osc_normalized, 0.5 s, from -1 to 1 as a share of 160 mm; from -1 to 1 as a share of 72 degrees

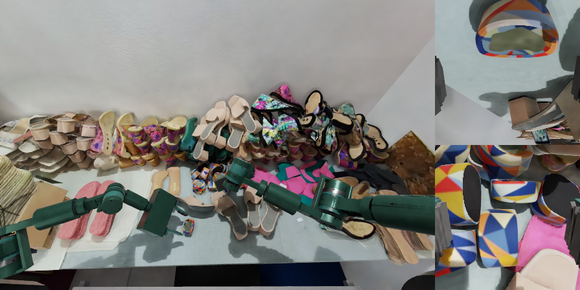R 490 -89 103, 60 -15 -79, 24 -91 35, 64. L 280 146 67, -13 -64 -76, 98 -20 0, 71. Base. Camera 60 -1 836, 64 0 -77, 0 -100 0

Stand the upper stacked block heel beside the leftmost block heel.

[0.000, 0.000, 0.000, 0.000, 0.000, 0.000, -0.58, -0.005, 0.007, 0.047, 0.028, -0.110, -0.140, -0.77, 0.000, 0.000, 0.000]
